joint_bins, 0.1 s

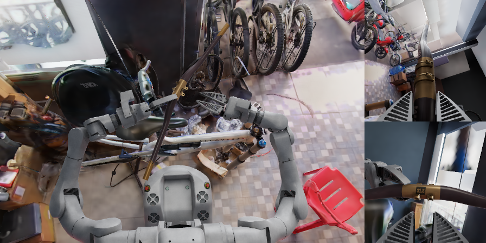R joints -72 -50 2 -103 48 -13 58, 565 -103 1480, 38 92 1, 91 -38 18, 28. L joints 59 50 10 -107 -148 49 23, 556 22 1500, 43 -90 -8, -27 -21 94, 35. Camera 18 7 2434, 42 -2 -91, -3 -100 1

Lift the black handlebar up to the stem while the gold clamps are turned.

129 128 127 128 128 128 127 59 127 128 130 128 127 127 130 0
